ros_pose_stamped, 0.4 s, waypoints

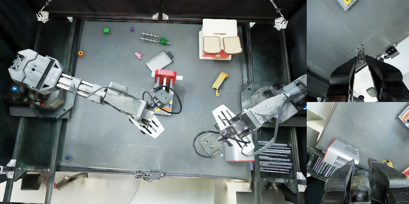R -170 -222 257, -5 6 -100, 83 56 -1, 24. L -141 51 203, 0 -1 -100, -67 -74 1, 14. Camera -277 1 1035, 26 2 -97, 4 -100 -1
right_pose: {position: {x: -0.1695, y: -0.2217, z: 0.2575}, orientation: {x: -0.471, y: -0.881, z: -0.016, w: 0.037}}
right_gripper: {position: 0.0236}
left_pose: {position: {x: -0.1415, y: 0.0507, z: 0.2027}, orientation: {x: 0.934, y: -0.358, z: -0.001, w: 0.004}}
left_gripper: {position: 0.0140}

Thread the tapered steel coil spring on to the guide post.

right_pose: {position: {x: -0.1727, y: -0.2237, z: 0.2585}, orientation: {x: -0.465, y: -0.884, z: -0.019, w: 0.039}}
left_pose: {position: {x: -0.0545, y: 0.0038, z: 0.2229}, orientation: {x: 0.995, y: -0.097, z: -0.001, w: 0.006}}
left_gripper: {position: 0.0000}
